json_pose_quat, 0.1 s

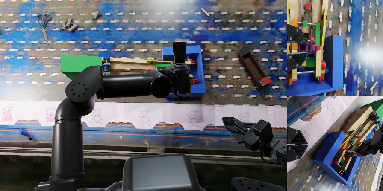R 268 -283 201, 54 54 -65, 70 -71 0, 0. L 513 -82 168, 50 3 -87, 5 -100 -1, 19. Camera 153 -7 1102, 24 7 -97, 1 -100 -7
{"right": {"position": [0.268, -0.283, 0.201], "rotation": [0.161, -0.839, -0.345, -0.387], "gripper": 0.000}, "left": {"position": [0.513, -0.082, 0.168], "rotation": [0.010, -0.966, -0.023, -0.258], "gripper": 0.019}}

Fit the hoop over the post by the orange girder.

{"left": {"position": [0.512, -0.081, 0.157], "rotation": [0.011, -0.966, -0.024, -0.258], "gripper": 0.006}}
